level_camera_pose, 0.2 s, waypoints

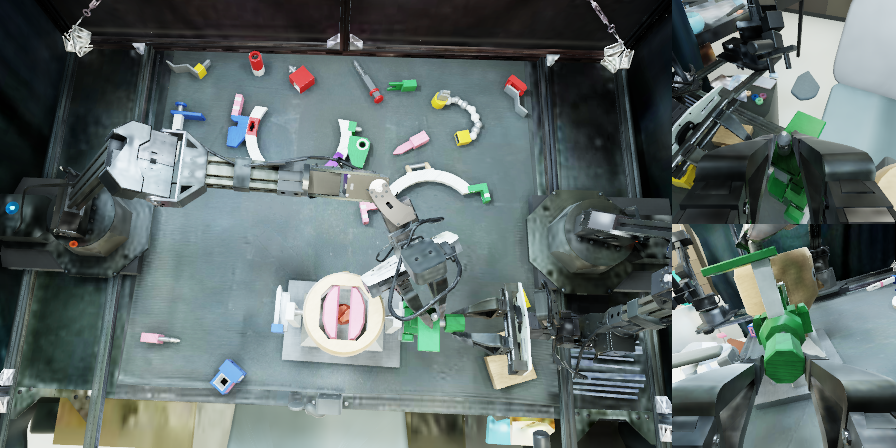R 202 887 73, -100 1 7, 7 27 96, 28. L 146 793 76, 41 44 -80, -89 0 -45, 12. Camera 1008, 0 96 27, 100 0 0
R550722268400501507507527596028 L536698269541544420411500455012

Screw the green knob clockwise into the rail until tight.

R550721269400500506505554584000 L537699269541545420411500455000
